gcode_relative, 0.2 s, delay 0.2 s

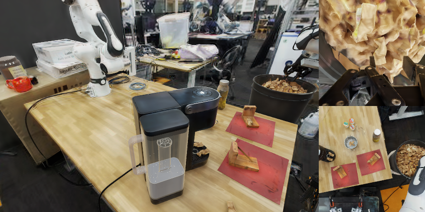R 521 -653 166, 32 -11 -94, 78 60 19, 48. Camera 264 598 542, 69 -52 -50, -61 -79 -2

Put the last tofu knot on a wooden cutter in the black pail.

G91 G1 X-4.5 Y16.8 Z12.3 A0.1 B0.7 C0.2 S48.1
